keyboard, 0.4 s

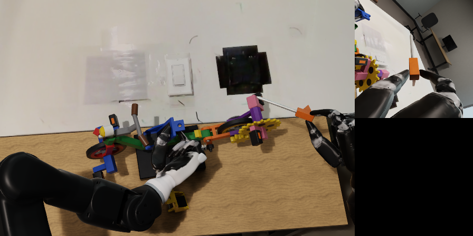R 253 792 301, -75 16 64, 29 -80 53, 13, tips 14 92 167, 13 125 187, 6 91 124, -8 97 116, -31 110 118. L -13 916 324, -17 -2 99, 86 48 16, 8, tips -11 103 161, -12 139 167, -3 110 116, 11 112 111, 35 114 109. Camera 1118, 0 94 35, 100 0 0

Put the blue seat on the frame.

R> x13 L> a1 r5 w1 k2 x8
